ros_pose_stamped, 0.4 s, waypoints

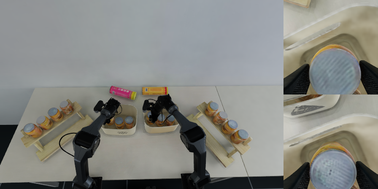R 400 -80 126, 6 26 -96, 96 -29 -1, 62. L 400 212 122, 14 25 -96, 90 -44 2, 63. Camera -84 21 1085, 57 -3 -82, -4 -100 1
right_pose: {position: {x: 0.4000, y: -0.0797, z: 0.1256}, orientation: {x: -0.795, y: -0.590, z: -0.105, w: 0.087}}
right_gripper: {position: 0.0615}
left_pose: {position: {x: 0.4003, y: 0.2119, z: 0.1218}, orientation: {x: -0.838, y: -0.525, z: -0.129, w: 0.069}}
left_gripper: {position: 0.0625}

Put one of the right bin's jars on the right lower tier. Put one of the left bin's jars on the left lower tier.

right_pose: {position: {x: 0.3864, y: -0.1173, z: 0.2317}, orientation: {x: -0.870, y: -0.453, z: -0.180, w: 0.073}}
right_gripper: {position: 0.0201}
left_pose: {position: {x: 0.3987, y: 0.2165, z: 0.2284}, orientation: {x: -0.860, y: -0.469, z: -0.202, w: -0.018}}
left_gripper: {position: 0.0214}
